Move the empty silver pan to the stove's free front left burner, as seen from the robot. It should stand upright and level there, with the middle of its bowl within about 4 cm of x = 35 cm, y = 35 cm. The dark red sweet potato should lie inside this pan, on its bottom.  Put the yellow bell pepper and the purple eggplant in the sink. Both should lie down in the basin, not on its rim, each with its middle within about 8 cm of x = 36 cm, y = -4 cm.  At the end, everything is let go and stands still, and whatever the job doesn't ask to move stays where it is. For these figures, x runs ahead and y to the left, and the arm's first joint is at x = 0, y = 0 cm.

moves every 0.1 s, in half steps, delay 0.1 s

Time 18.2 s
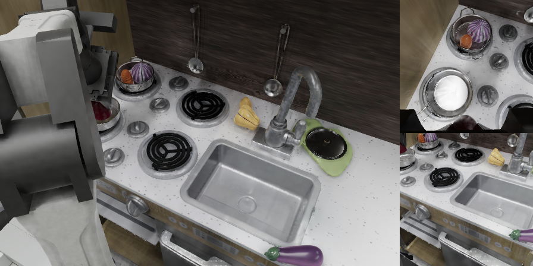C548 R449625382504583555599502489033

R471580565494508496490
R487606527492508496490
R502610494490508495490
R504602492494506496490
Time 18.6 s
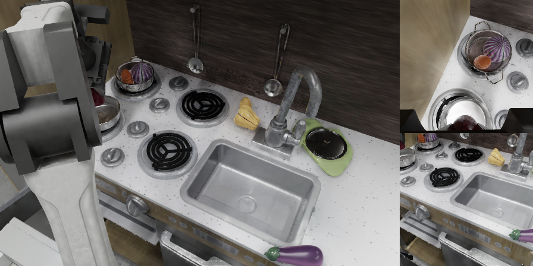C548 R444632393504584554599502489033

R504580498496506496490
R502560504500506496490
R500544508502506498490
R500538506502506498490
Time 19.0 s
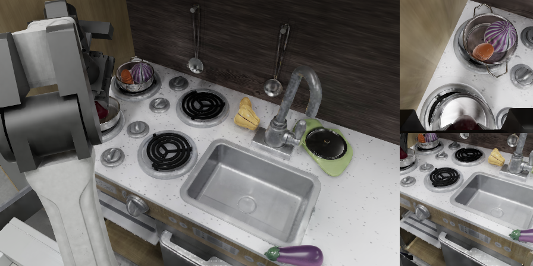C548 R444638392505586551599501489033

R502538504500506496490
R502540502500506496490
R502536500498506496514
R500528498498504498514
